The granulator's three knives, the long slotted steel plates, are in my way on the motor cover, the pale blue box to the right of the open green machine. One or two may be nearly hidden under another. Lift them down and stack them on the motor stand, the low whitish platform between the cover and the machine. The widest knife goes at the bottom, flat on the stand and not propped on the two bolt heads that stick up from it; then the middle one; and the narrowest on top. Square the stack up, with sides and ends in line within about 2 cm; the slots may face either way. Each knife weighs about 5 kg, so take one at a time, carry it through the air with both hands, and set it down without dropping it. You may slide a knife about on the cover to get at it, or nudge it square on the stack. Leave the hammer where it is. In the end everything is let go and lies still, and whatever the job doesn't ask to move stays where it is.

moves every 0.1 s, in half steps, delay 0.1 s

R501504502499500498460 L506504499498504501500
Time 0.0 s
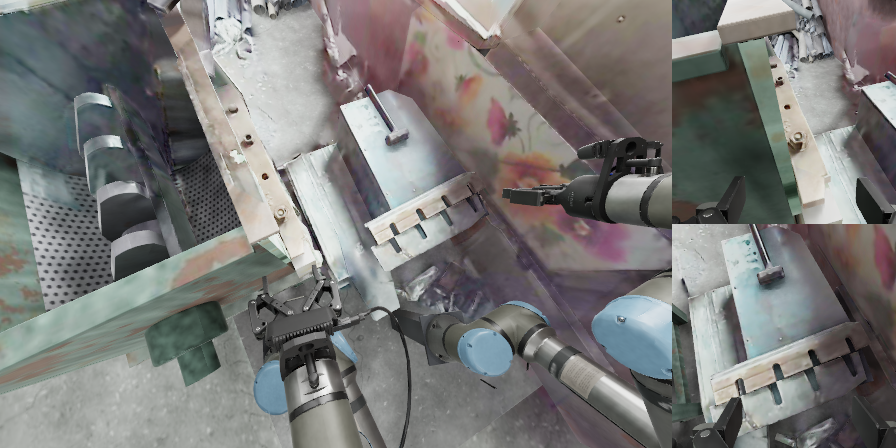C574 R613615303492588547599502513088 L484613258473554580596513525087

R505506504499500498460 L512506498495510503500
R511518512495498496460 L530516497489522509500
R518526515494498494460 L543522494485532513500
R522536522491498491460 L558530493480544518500
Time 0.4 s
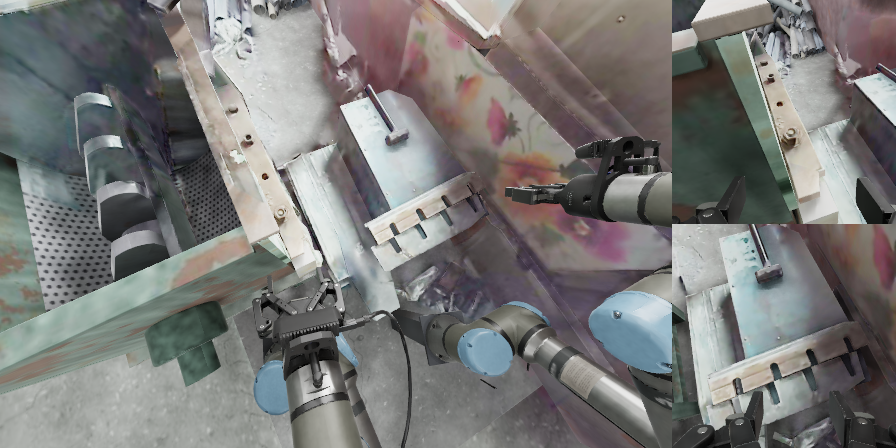C574 R615617304493588546599501514052 L488615257477556580597517516087

R525538525491498489460 L565536493477550520500
R531548531489496488463 L574544497471560526500
R534548532489496488478 L579548502468564529500
R536556532487496489493 L577552507467568532500
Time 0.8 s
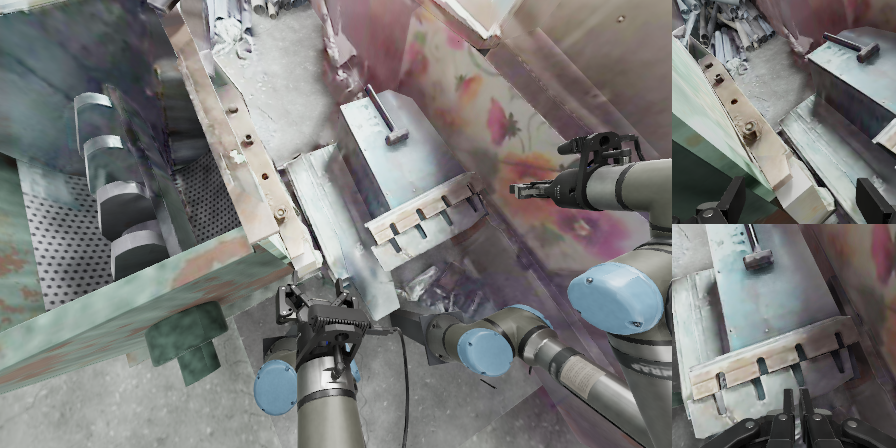C574 R619624308498591541599495516005 L500622256494566575594530481087

R536554532488496491500 L573554512470568533500
R539556533488494491500 L571556516471568534500
R539556533486494492500 L573560519472568536500
R539558533486492492500 L569560525475566537500
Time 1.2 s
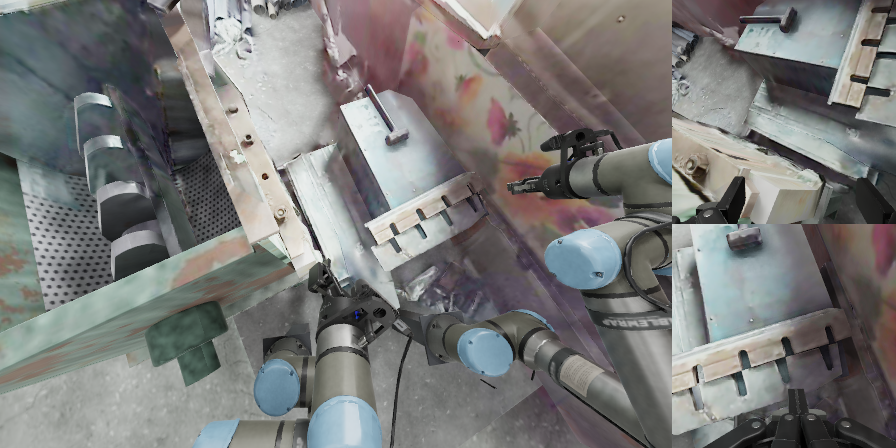C574 R626634314503594533598490520001 L513632258508580560568539439087

R537558534487492493500 L567562529476568539500
R539558533487492493500 L566564536476568539500
R540560535487492493500 L565568539477568540500
R543562536486492496500 L567574545479568540500
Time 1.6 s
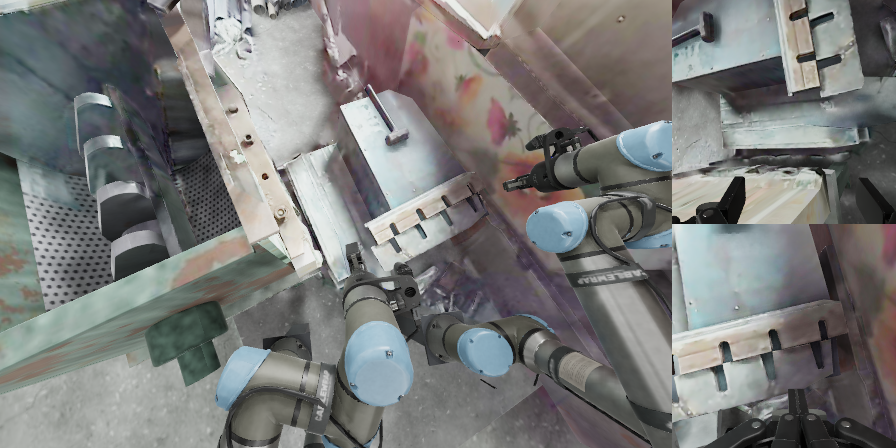C574 R634646321506597524596488526001 L526645265508591540520538410087

R544564537488490495500 L568576547480568539500
R547570538487490498500 L568582556479568537500
R548572540488488495500 L567588559479568537500
R553578541487488498500 L566598569478570535500
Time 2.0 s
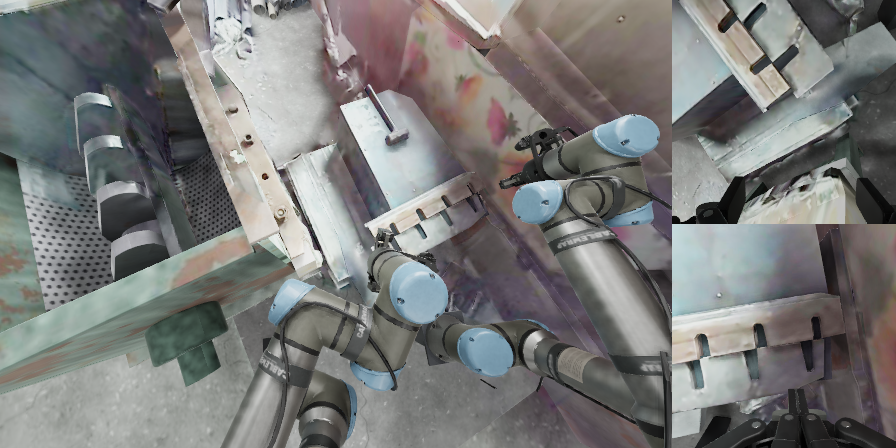C574 R641656326507598518594488532001 L537657273501596528478527406087

R553582541487488498500 L566604573479570532500
R556586542488488500500 L563610579479564528500
R554588543491488500500 L559612577480560522500
R556592542492488502500 L552616576480554518500
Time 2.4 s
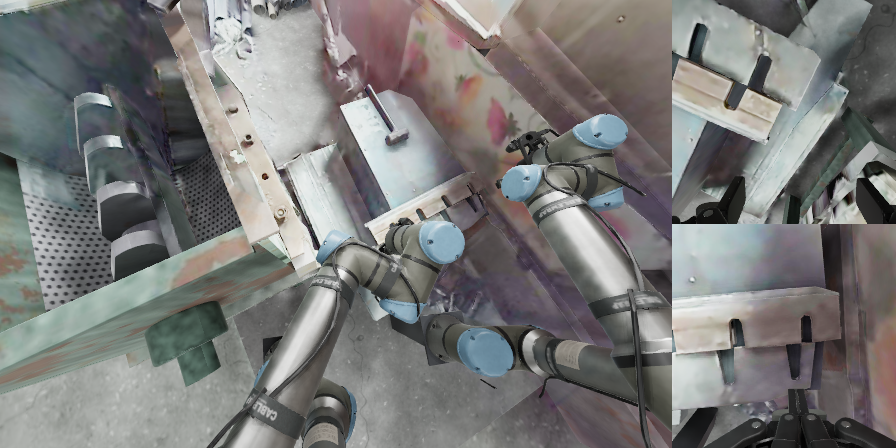C574 R650671334507599511591489540001 L548676286491598516438507422087

R557598541494490501500 L550620573483552514500
R558602538494492501500 L541622564485542511500
R557604537496492500500 L536622556488536507500
R550596532497494502500 L523606537493522504500
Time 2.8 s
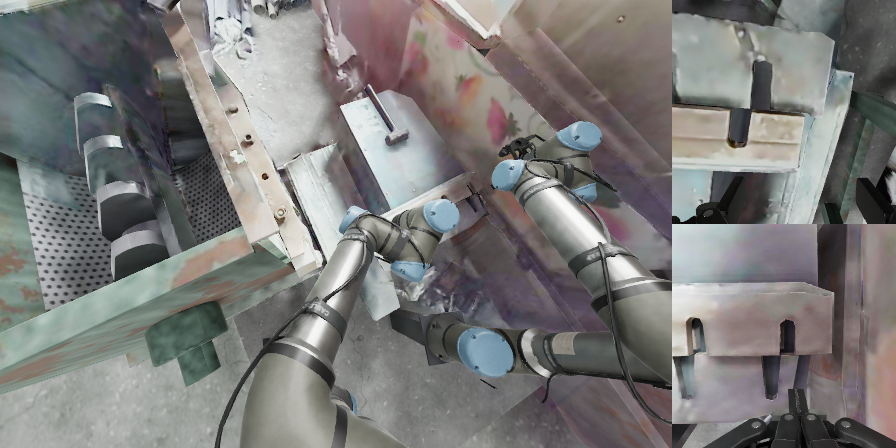C574 R662691342505600506588492547001 L557700299486599509416493446087

R542586527 L515594526497514502500
R531564519 L505568509
R524550514 L501554502
R511526508 L499526498
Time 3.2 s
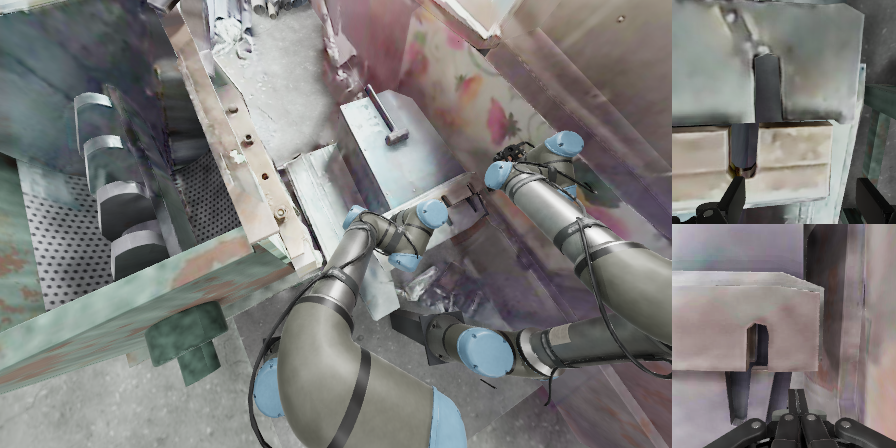C574 R668704345505600506587493548001 L559714302486599508413492452087

R505512504 L499514498
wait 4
R502502499
R502504499 L500504500
R502506499 L500506500
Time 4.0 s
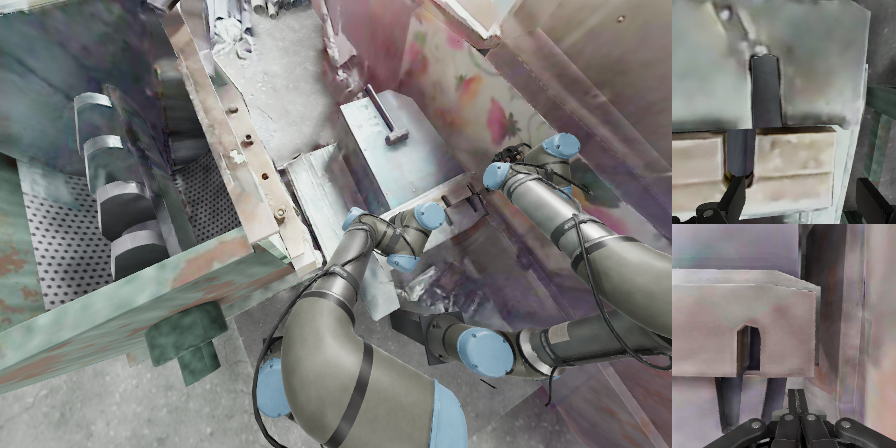C574 R669706346505600506587493548001 L559716302486599508413492452087

R502506499 L500506500
R503508498 L500506500
R501506497
R501506497 L500504500
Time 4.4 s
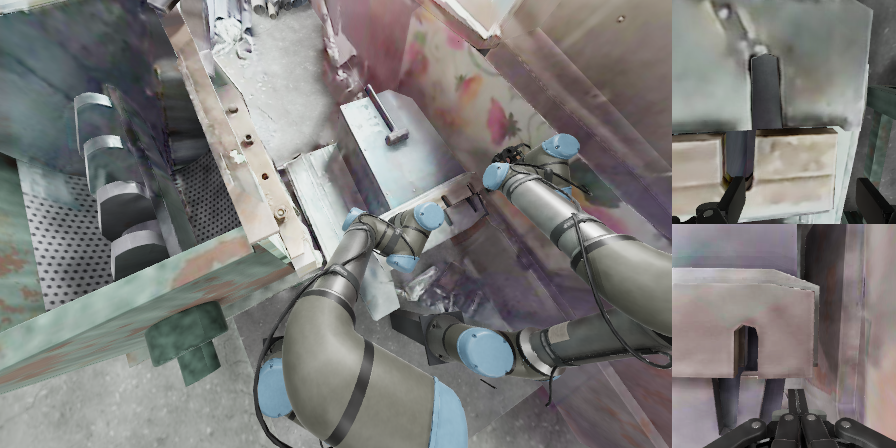C574 R669707346505600506587493548001 L559717302486599508413492452087

R501504497 L500504500
R502506499 L500504500498500501500
R502506499 L497506499
R502506499 L498504501
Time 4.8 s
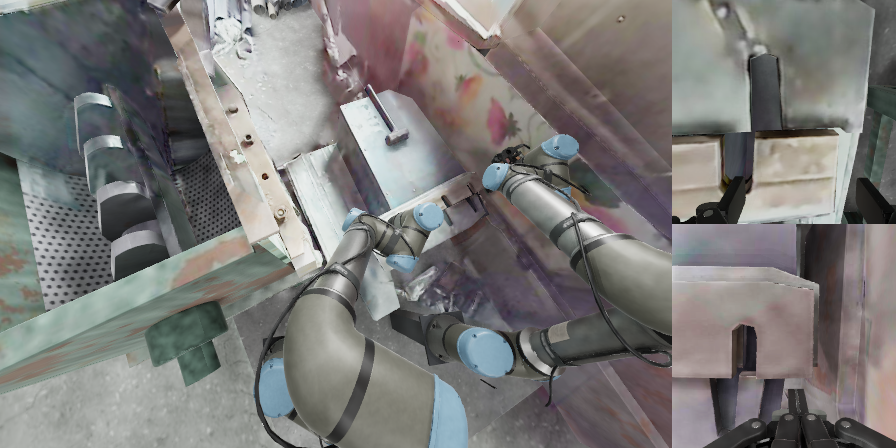C574 R669707346505600506587493548001 L559717302486599508413491452087

R501504497
R501506497 L500504500
R503506496
R503506498499502498500 L498504501
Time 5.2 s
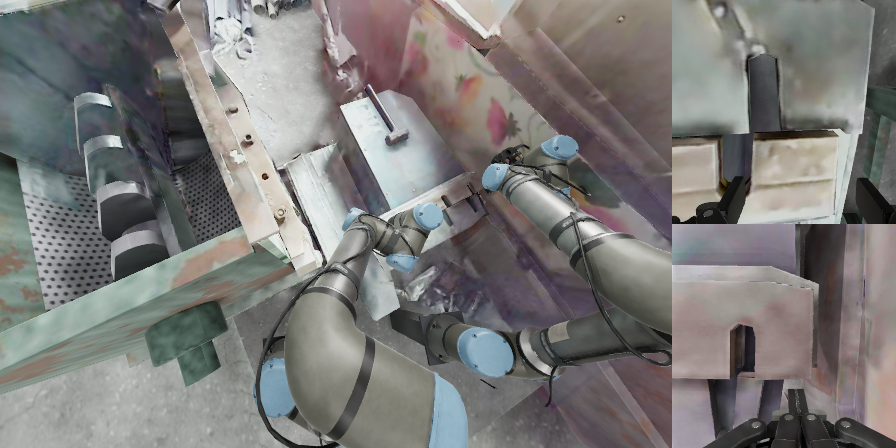C574 R670708346505600506587493548001 L559718302486599507413491452087

R503506498 L498504501
R502506499 L498506501
R499508498 L500506500
R499508498 L500506500
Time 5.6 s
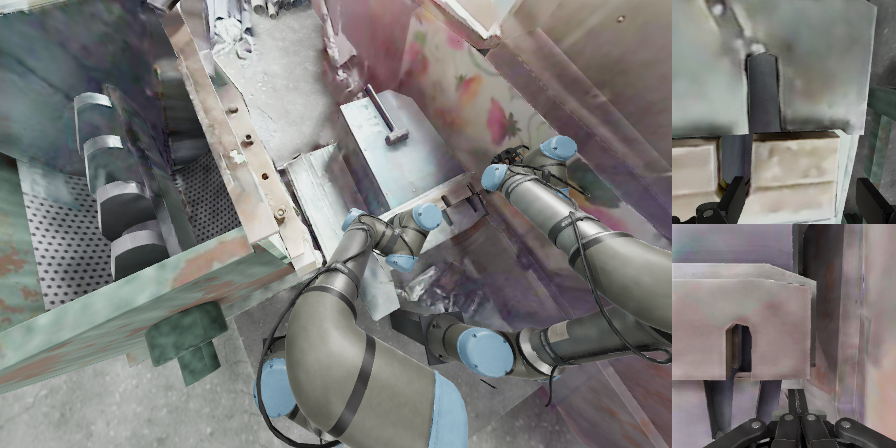C574 R670709346505600506588492547001 L559719302486599507413491452087

R499508498 L500504500
R499506498 L500504500
R499506498 L500506500
R499508498 L500506500
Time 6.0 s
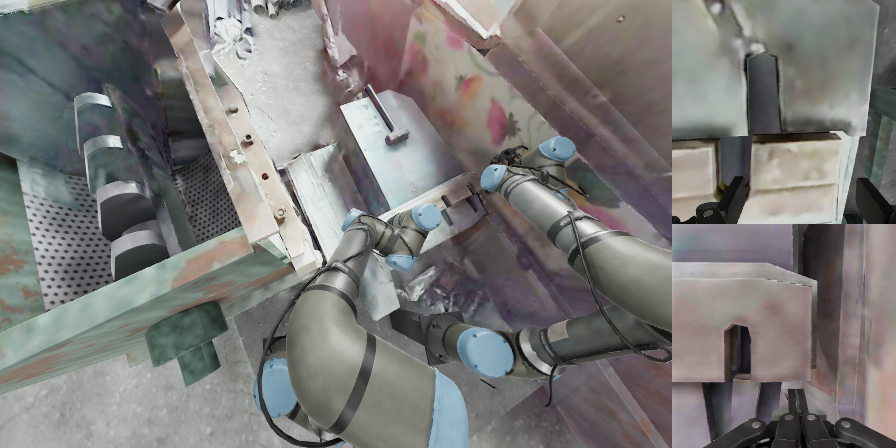C574 R670710346505600506588492547001 L559720302486599507413491452087

R499508498 L501506502
R499508498 L501504502
R499508498 L501506502
R499508498 L501504502
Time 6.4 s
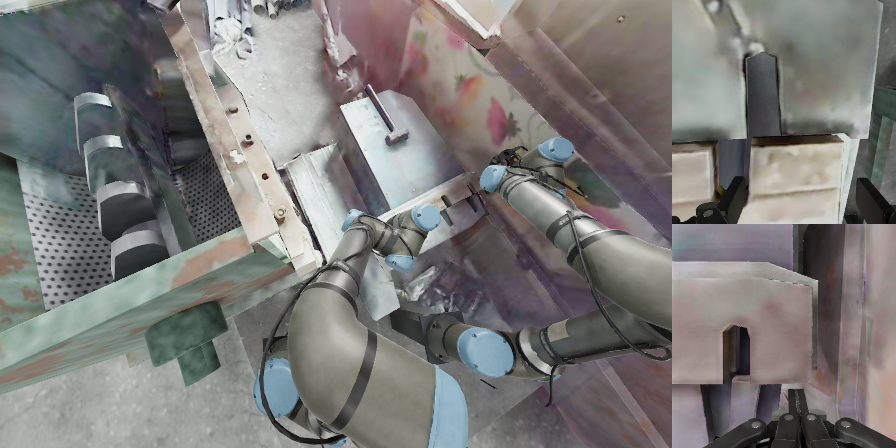C574 R670711346505600506588492547001 L559721302486599507413491452087

R499508498 L501504502
R499506498 L500504500
R499506498 L500504500
R499506498 L500504500
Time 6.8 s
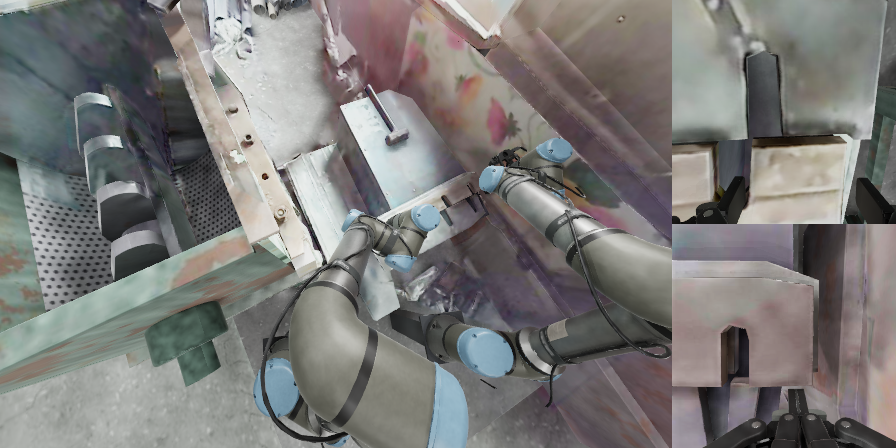C574 R670712346505600506588492547001 L559722302486599507413491452087

R499506498 L500506500
R501506497 L500506500
R500506496 L500504500
R500506496 L500504500
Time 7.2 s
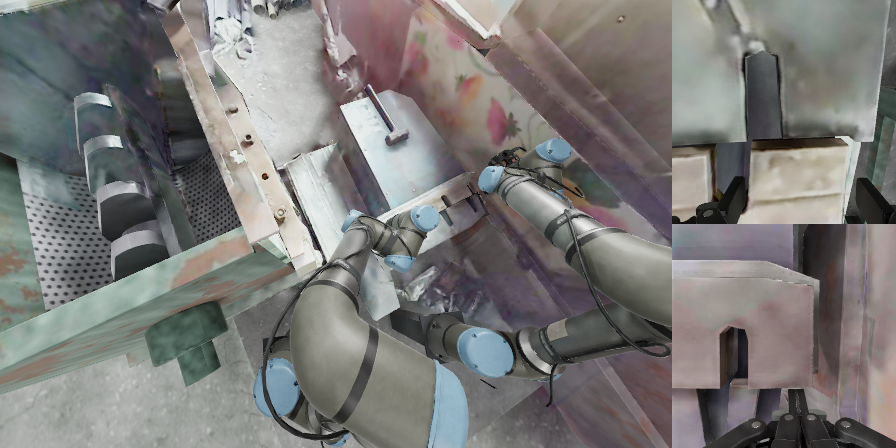C574 R670712346505600506588492547001 L559723302486599507413491452087

R499506498 L501504502
R500506500 L501506502
R499506498 L501504502
L501504502
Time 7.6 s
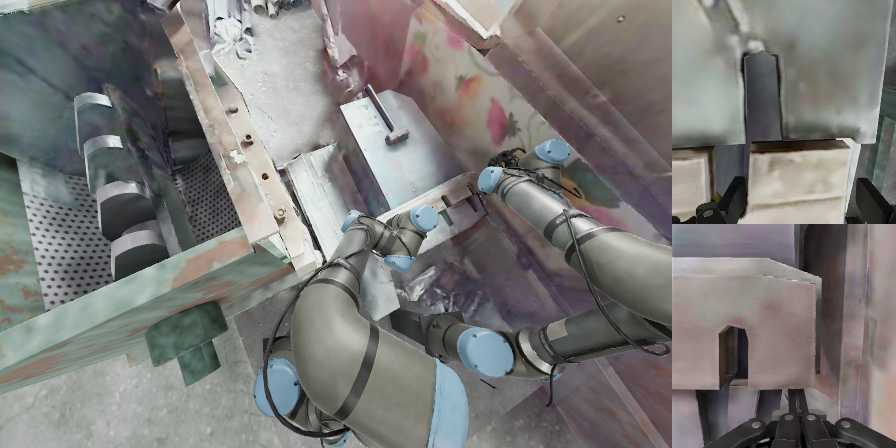C574 R670713346505600506588493547001 L559724302486599507413491452087

R499504498
R499506498 L500504500
R499506498 L500504500
R501506497 L500506500
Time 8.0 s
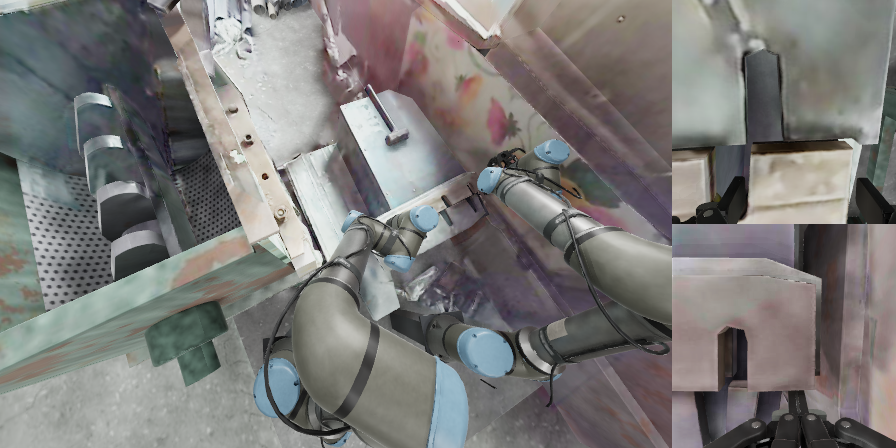C574 R670714346505600506588492547001 L559724302486599507413491452087

R499506498 L501504502
R499506498 L501504502
R499506498 L500504500
R501506497 L501504502
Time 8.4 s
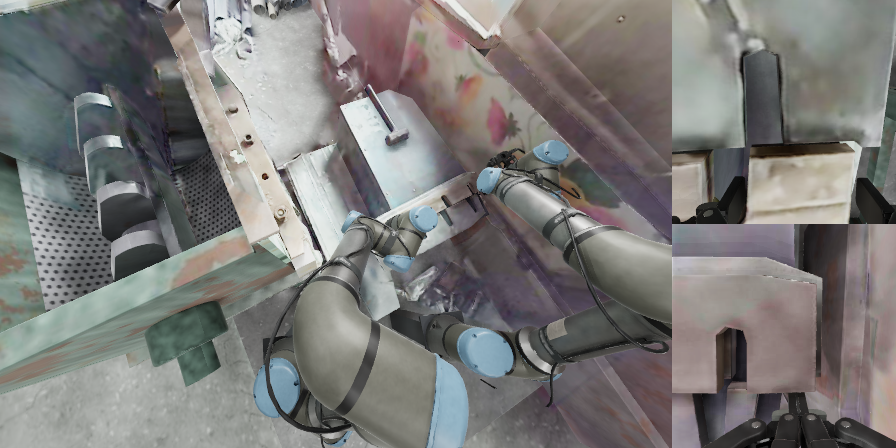C574 R670714346505600506588492547001 L559725302486599507413491452087

R501506497 L500504500
R501506497 L500506500
R499506498
R499504498
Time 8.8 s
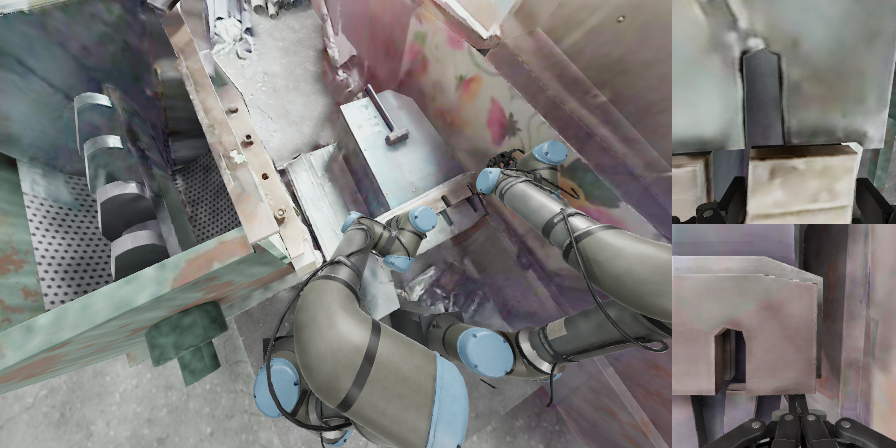C574 R670715346505600506588492547001 L559726302486599507413491452087

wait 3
R498502501 L498500505
R497502504 L498500508
R494500506 L497500511
R493498508 L497498511499500498500
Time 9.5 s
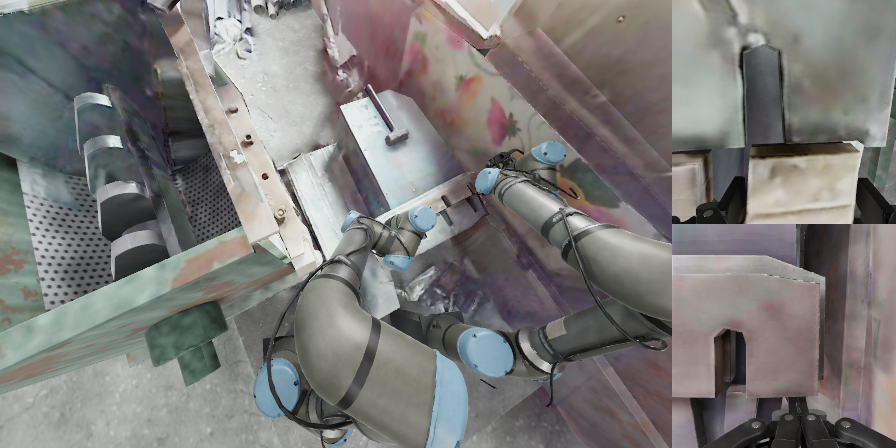C574 R670716346505600506588493547001 L559726303486599507413491452087

R494498510 L496498509
R495500512 L495498512
R493500513 L496498509
R492498514500496500500 L496498509
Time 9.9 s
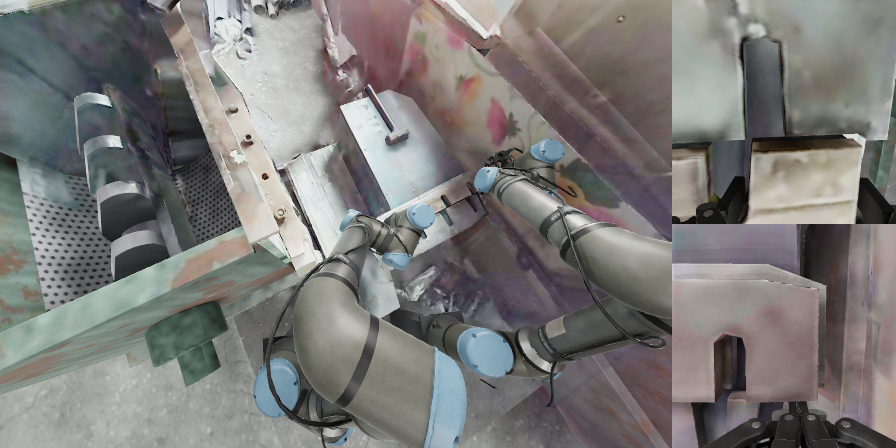C574 R669716348506600505588493547001 L558726304487599507413491452087

R492498518 L495498507502496499500
R488496523500494500500 L495498507
R486496528 L493498508500494500500
R486496528503494501500 L493498508500494500500
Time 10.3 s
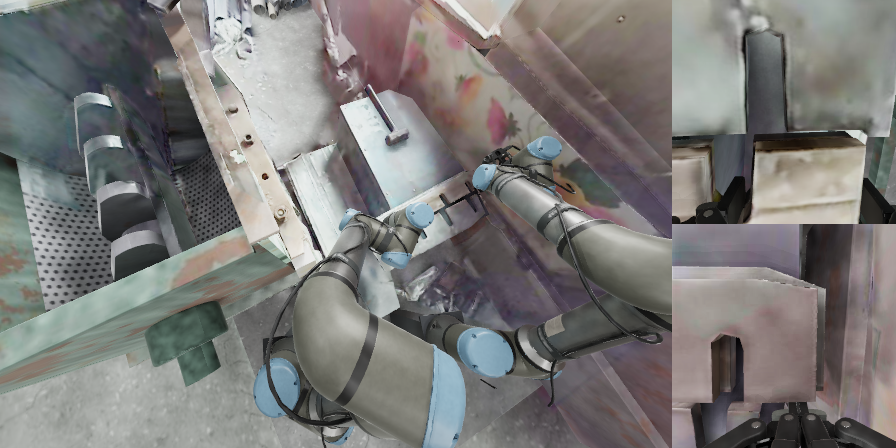C574 R668716350506600505587493549001 L558726305487599507413492451087

R484498532503494501500 L493498508500492500500
R482498533500492500500 L492498511502492499500
R478496538500492500500 L492498511500492500500
R479496537500492500500 L493498513500492500500
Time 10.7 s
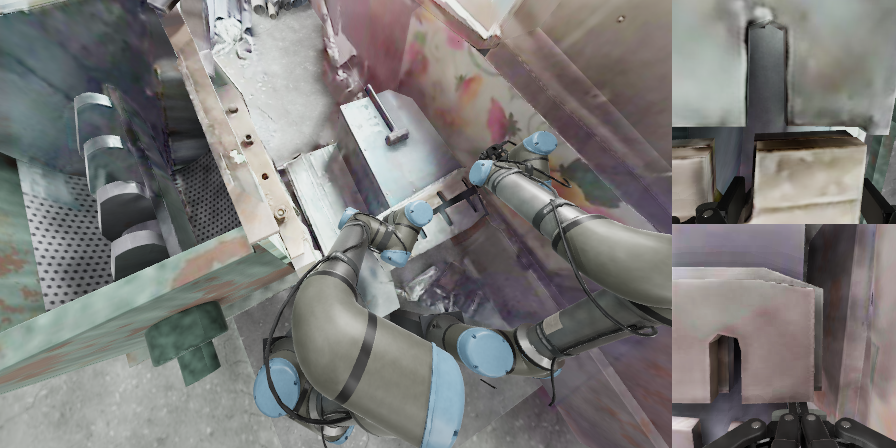C574 R665716355505600505585493552001 L557726306487599506415492447087

R478496538502492499500 L493498513500492500500
R477496540500492500500 L493496513502492499500
R476498539500492500500 L492496514502492499500
R476498539500492500500 L493496513502492499500
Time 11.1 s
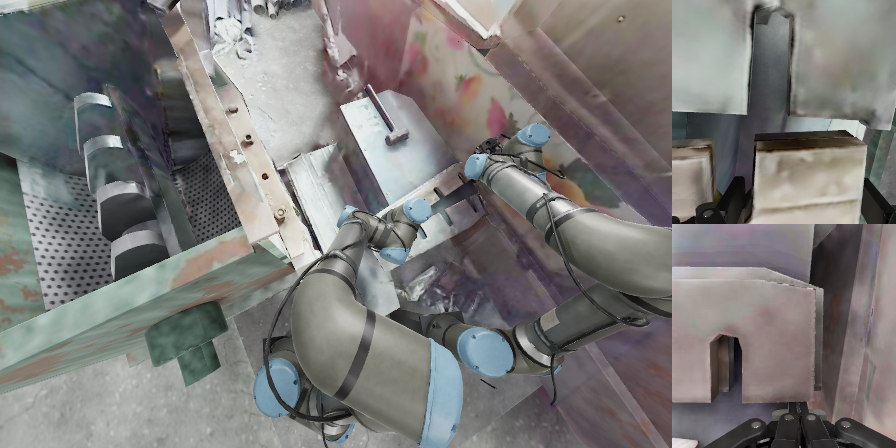C574 R662715361506600505582492556001 L556726307487599505418492444087

R476498539500492500500 L493496513500492500500
R476496539500492500500 L492496511500492500500
R476498539501492502500 L492498511500492500500
R475498537501492502500 L492498511502492499500
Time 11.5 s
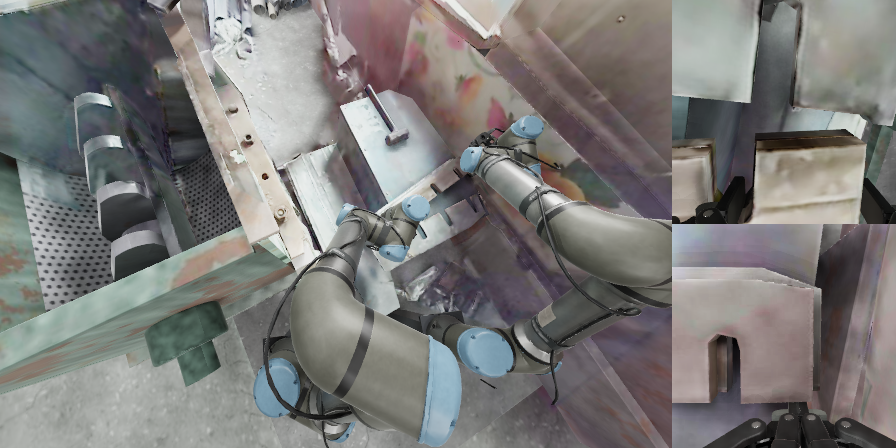C574 R658715368506600505580492560001 L555726308486599504421491440087

R475498537500492500500 L493498513502492499500
R474496535500492500500 L493496513502490499500
R472496536502492499500 L493496513500490500500
R500500500500500500500 L500500500500500500500
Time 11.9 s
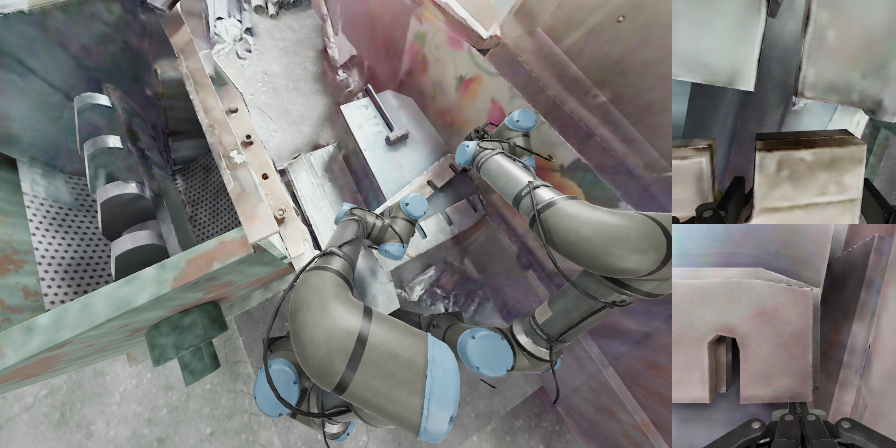C574 R654715374505600505577492564001 L554726308487599503423492437087

R500500500500500500500 L500500500
R506500494 L501502493
R494494510 L500498496
L502496499
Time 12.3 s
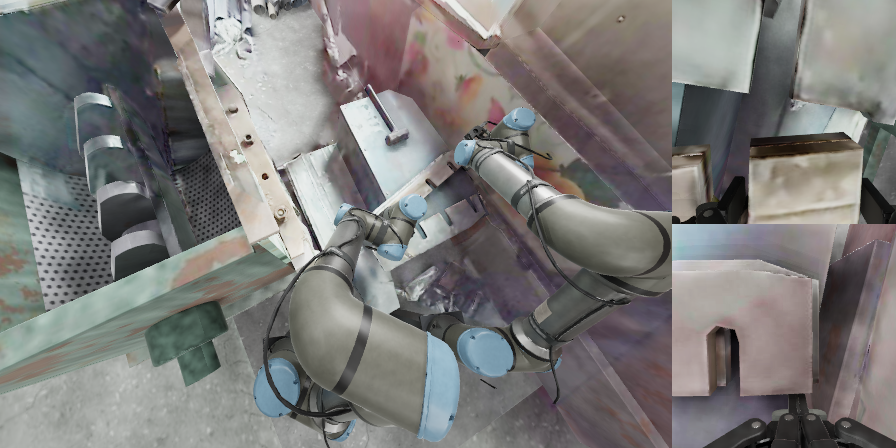C574 R654715374505600505576492564001 L553727308486599503423491437087

L501496502
L501496502
R497498502 L502492499
R494498501 L502490499500498500500
R494498501 L502490495
R494498501500498500500 L500492496500496500500
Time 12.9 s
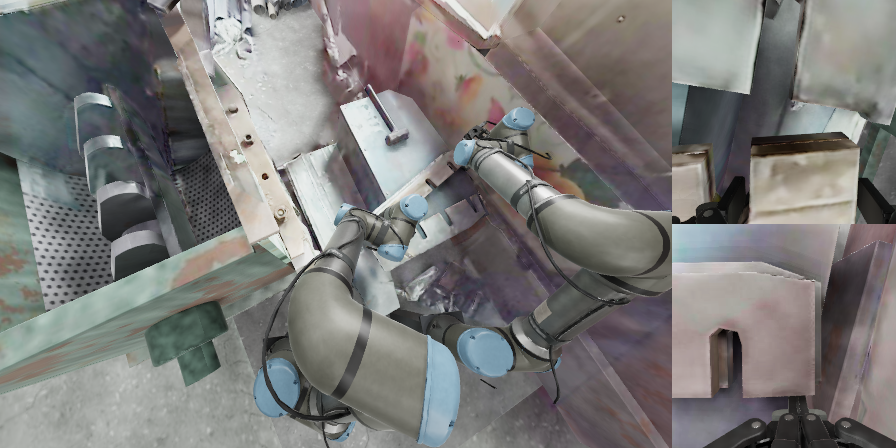C574 R653715374505600505576493564001 L553726308487599503424492436087

R495498503 L501492497
R493500504500496500500 L499496498500496500500
R491500509 L499500498
R491502512500496500500 L498500501500496500500
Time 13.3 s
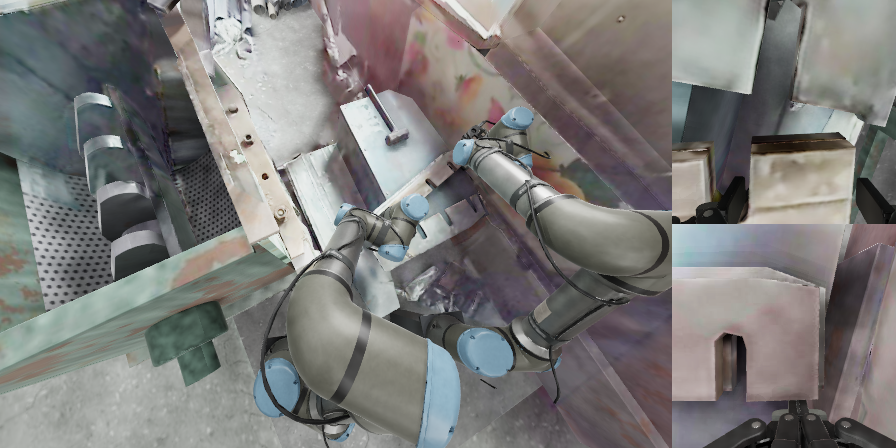C574 R652715375505600505575493565001 L553725307487599503425492435087

R487502518 L497500504
R487502521500496500500 L497500504500494500500
R483502523500494500500 L497500506
R482500526500494500500 L496502505500494500500
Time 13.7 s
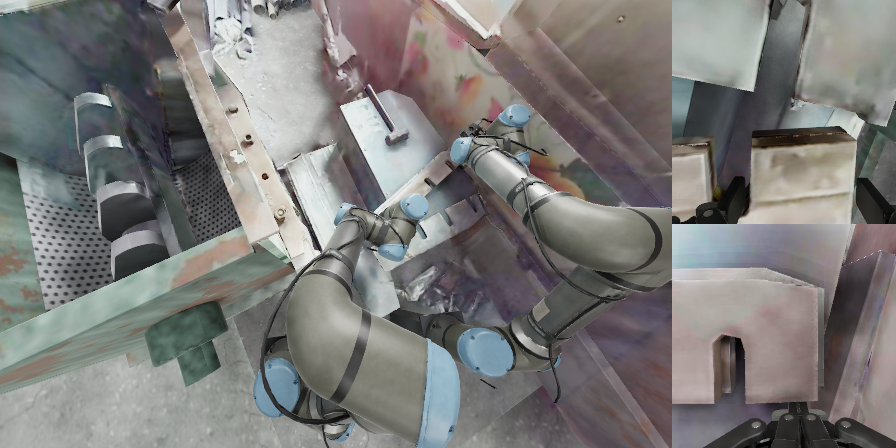C574 R650715378505600505574493567001 L553724308487599503426492433087

R481500527500494500500 L495502507500494500500
R481500527501494502500 L494502506500492500500
R480500525500494500500 L493502508500494500500
R480500525500494500500 L491502509498492501500
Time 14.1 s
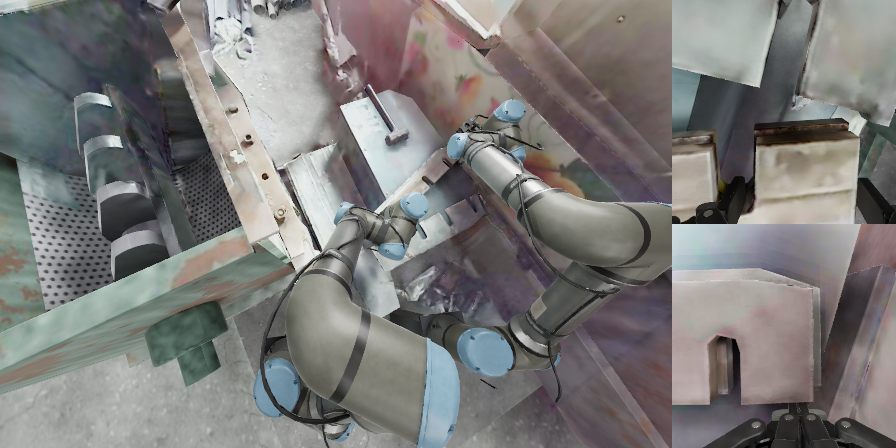C574 R647715381505600505571493570001 L553724308487599503428492432087

R481500527500494500500 L492502514500490500500
R500500500500500500500 L500500500500500500500
R500500500500500500500 L500500500
R503500496 L500498491
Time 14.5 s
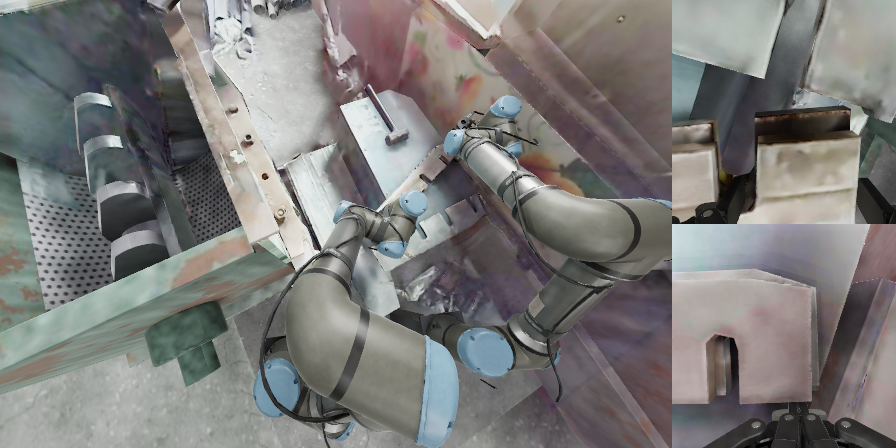C574 R645715384505600505570493571001 L553724309487599503429493429087

R499498507 L501498493
hold
hold
hold
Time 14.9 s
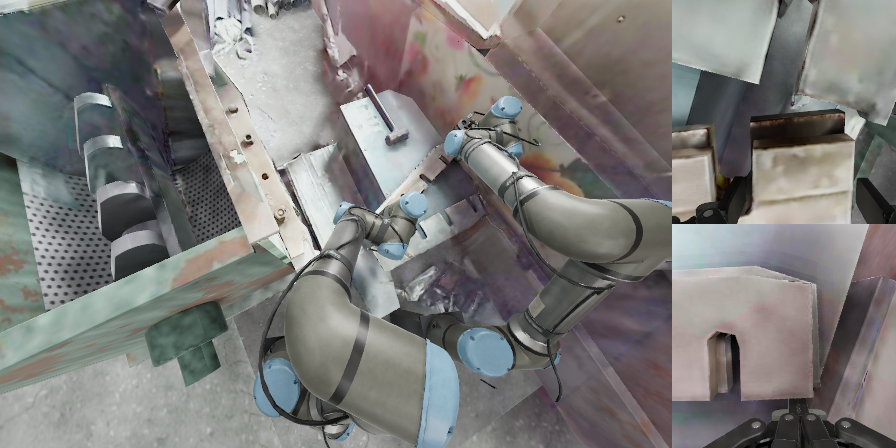C574 R645715384505600505570493571001 L553724308487599503429493430087

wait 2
L503500498
R500500500 L504500495
R500500500500498500500 L504500495
L504500495
L504500495
R498498501 L504500495
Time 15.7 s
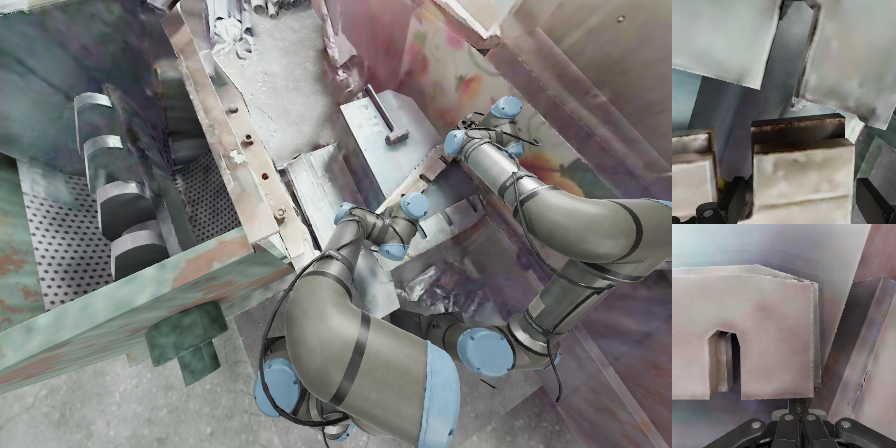C574 R645715384505600505569493572001 L554724307487599503429493430087

R498498501500498500500 L503500496
L502500495500498500500
L502500495
L502500495
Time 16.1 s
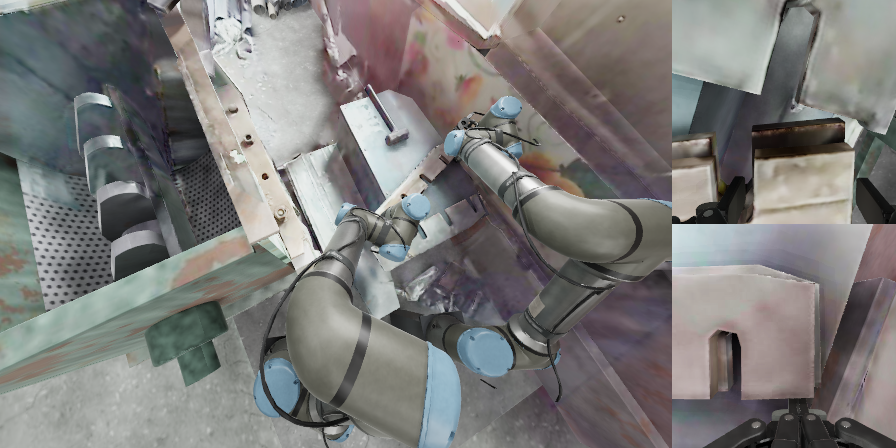C574 R645715384505600505569493572001 L554724307487599503429493430087

R500498500500498500500 L504500495
L504500495
L504500495500498500500
R501498502502498499500 L503500496
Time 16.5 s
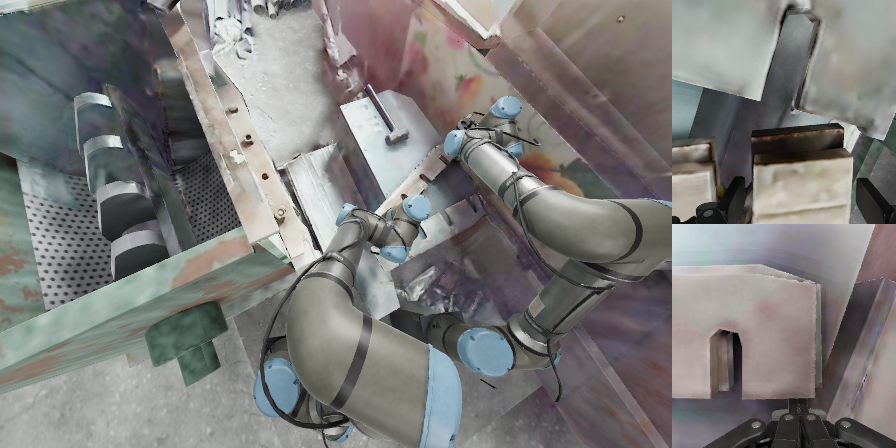C574 R645715384505600505568493573001 L555724306487599503430493429087

L503500496
R501498502 L503500496
L503500496
R499500498500498500500 L503500496500498500500
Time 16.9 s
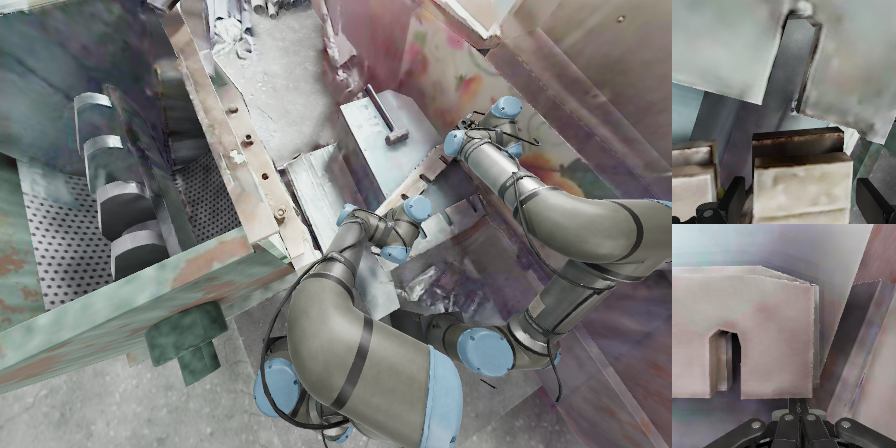C574 R645715384505600506568492573001 L555724305487599503430493429087

L504500495
L504500495
R498500501500498500500 L503500494
L502500495
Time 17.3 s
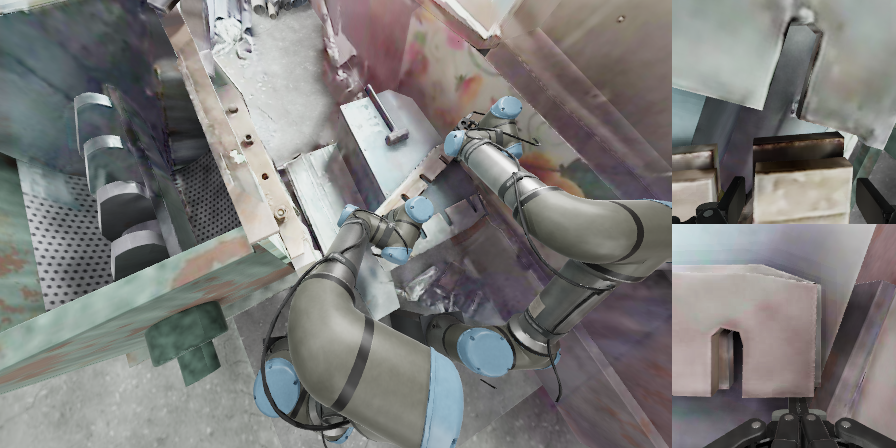C574 R645715384505600506567492574001 L556724305487599503431493428087

L503500496498498501500
L502502499
L501504502
L500508500
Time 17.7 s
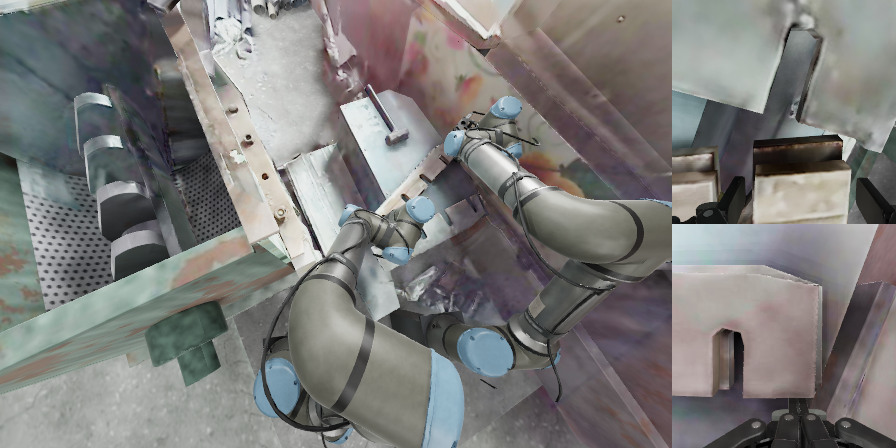C574 R645715384505600506566492574001 L557723304487599502432492428087

L500510500
L500508500
L500510500
L500508500
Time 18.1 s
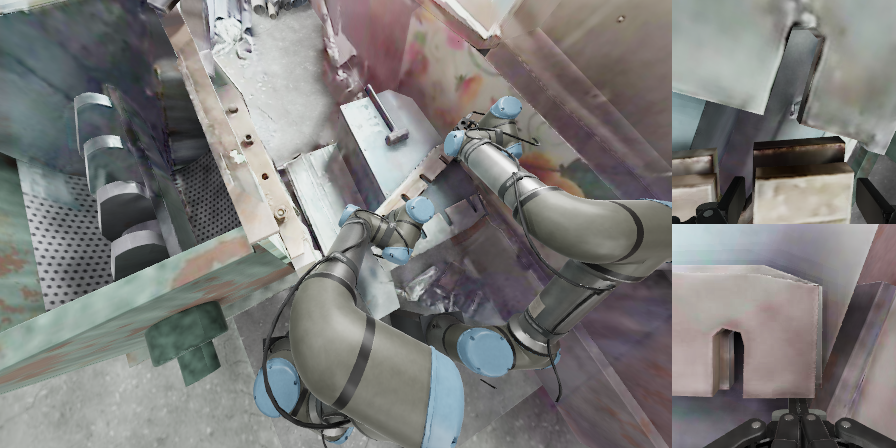C574 R645715384505600506566492574001 L557724304487599502431492428087

L500510500
L497508499
L498508501
L497506499
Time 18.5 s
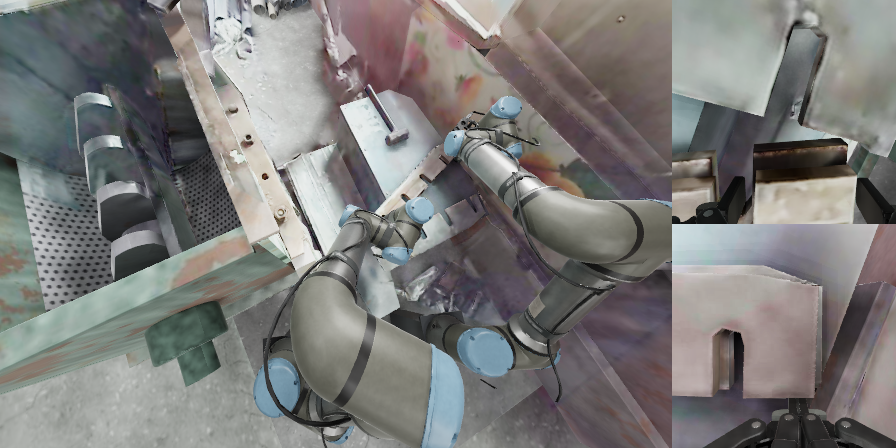C574 R645715384505600506566492574001 L557725304487599502431492428087

L498504501
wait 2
R500500500 L497504502
R498498501 L496506505
L494506506
L494506506
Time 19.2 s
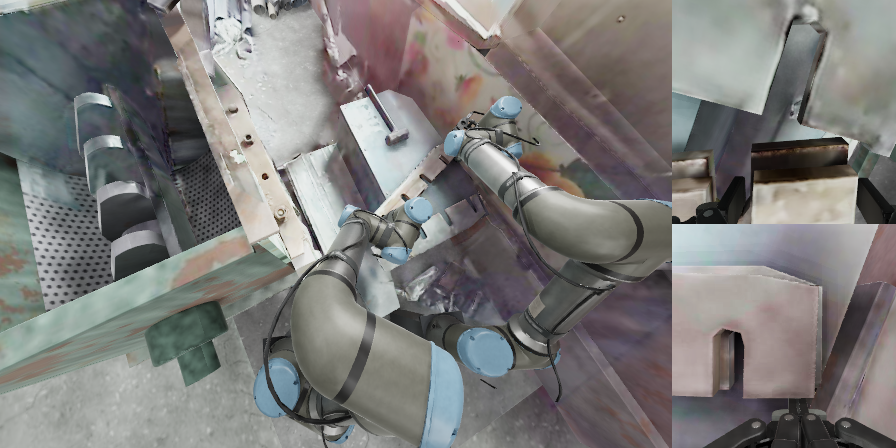C574 R645714384505600506566492574001 L556726304487599502432492428087

R497500504500498500500 L494504506
R495500507 L496504505
R492500511500496500500 L497502504500498500500
R489500513 L499500503
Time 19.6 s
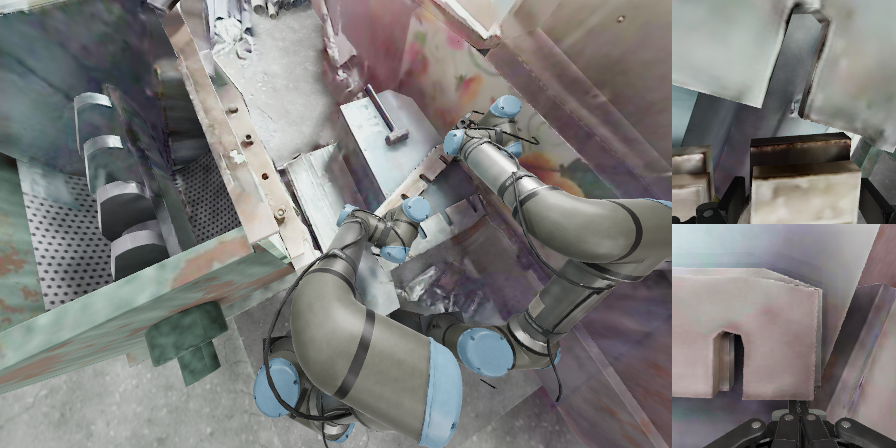C574 R644714385505600506566492575001 L555727305487599502432492428087

R484498516500496500500 L497498504499496498500
R482498517500496500500 L497498504499496498500
R481500520500494500500 L497498504499494498500
R481500520500494500500 L498498505
